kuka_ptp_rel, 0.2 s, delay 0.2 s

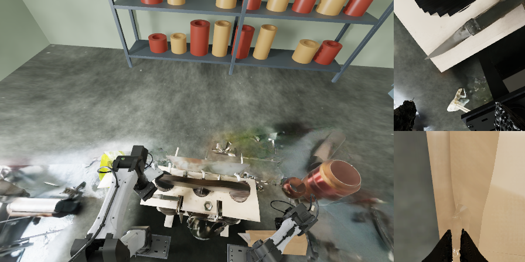R joints -53 204 135 -30 12 33, 188 -547 -422, -27 0 -96, -96 -7 27, 9. L joints 6 71 61 -81 0 40, 180 253 151, -1 0 -100, -56 -83 0, 67. Camera -41 27 889, 62 4 -79, 10 -99 3

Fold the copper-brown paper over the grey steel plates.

R: PTP_REL {A1 -0.01, A2 0.01, A3 0.03, A4 -0.03, A5 -0.03, A6 -0.18}
R: GRIP(20.1)
L: GRIP(68.0)
